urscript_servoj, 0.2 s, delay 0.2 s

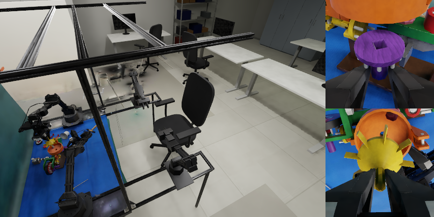R joints -11 27 -44 -1 105 99, 94 4 283, 1 0 -100, -35 -94 -1, 9. L joints -16 56 -30 61 104 -125, 39 -17 88, 93 25 -25, 26 -97 0, 18. Camera -346 1033 1182, -32 -70 -63, -91 42 0
servoj([-0.1866, 0.4796, -0.7732, -0.0177, 1.8374, 1.7205]) # right
rq_move(219) # right
servoj([-0.2837, 0.9799, -0.5295, 1.0733, 1.8092, -2.1884]) # left
rq_move(187) # left

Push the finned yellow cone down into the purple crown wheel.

servoj([-0.1869, 0.4484, -0.6483, -0.0143, 1.7412, 1.5966]) # right
rq_move(255) # right
servoj([-0.2523, 0.9715, -0.5024, 1.0863, 1.7888, -2.1975]) # left
rq_move(255) # left
